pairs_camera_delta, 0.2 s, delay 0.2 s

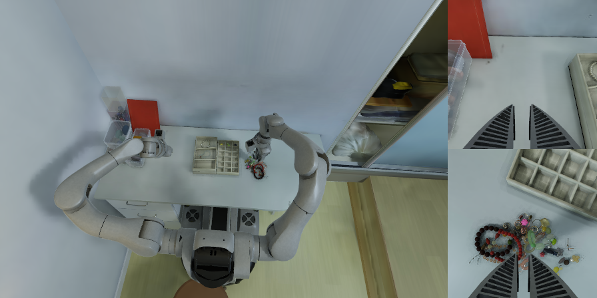R 200 60 1341, -2 55 84, -32 -79 51, 16. L -314 11 1303, 0 6 100, 100 4 0, 23. Camera 1220, 1 -55 -84

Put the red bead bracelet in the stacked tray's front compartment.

R: position x=+5 y=+2 z=-1 rotation rx=-0.1 ry=+0.0 rz=+0.2 grip=+1 | L: grip=+1
